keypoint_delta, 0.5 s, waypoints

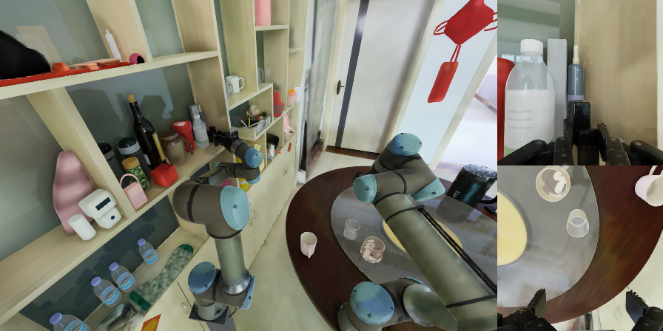R 468 584 659, 7 89 44, -99 -1 17, 88. L -202 414 955, -63 -10 77, 78 0 63, 30. Camera 996, -5 55 83, 100 9 0

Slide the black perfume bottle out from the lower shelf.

L508497486479503483524504520
